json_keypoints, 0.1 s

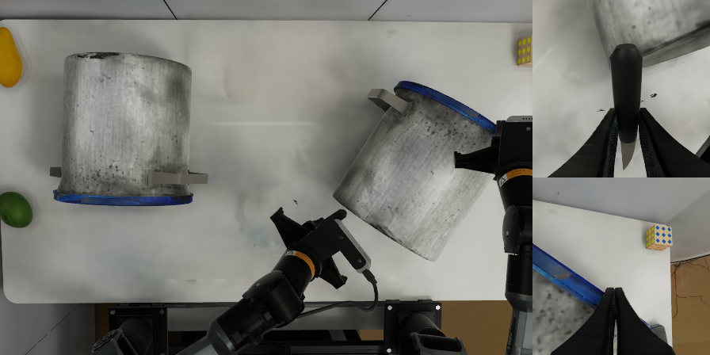R 417 -369 265, 60 -18 -78, 7 -96 27, 0. L 244 -78 204, 28 -39 -88, -74 -67 6, 17. Camera 407 33 1097, -8 -2 -100, -1 -100 2
{"right": {"points": [345.9, -348.0, 359.1, 416.7, -359.4, 262.4, 418.0, -378.7, 267.7]}, "left": {"points": [210.4, -31.3, 308.7, 230.4, -91.0, 204.8, 258.0, -65.9, 202.4]}}

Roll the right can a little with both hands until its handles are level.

{"right": {"points": [334.8, -347.8, 386.6, 411.8, -358.0, 294.5, 411.1, -377.7, 298.2]}, "left": {"points": [181.6, -19.7, 266.7, 191.7, -53.1, 151.5, 207.4, -40.7, 151.0]}}
